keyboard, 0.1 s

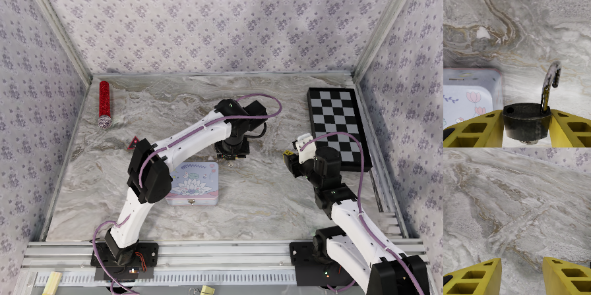R 224 822 469, -30 45 84, 92 -10 38, 30. L 21 825 456, -3 99 12, 100 3 3, 31. Camera 952, -1 86 51, 100 1 0

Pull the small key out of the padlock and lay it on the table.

R> a15 f2 s3 i1 q2 l1 z6 L> d2 f2 w5 k1 q2 l1 x31
